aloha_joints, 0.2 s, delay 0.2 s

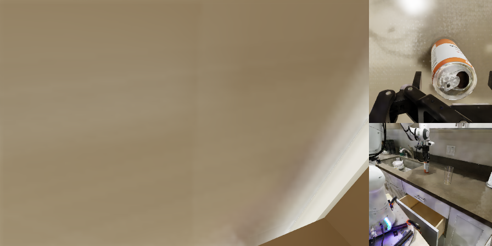R joints 6 21 22 -102 -10 121 50, 581 277 128, 1 -1 -100, 29 96 0, 87. Camera 294 -947 997, 14 81 -58, 99 -17 0
[0.104, 0.364, 0.386, -1.772, -0.175, 2.118, 0.874, 1.00]

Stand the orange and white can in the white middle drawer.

[0.104, 0.355, 0.384, -1.798, -0.177, 2.155, 0.878, 1.00]
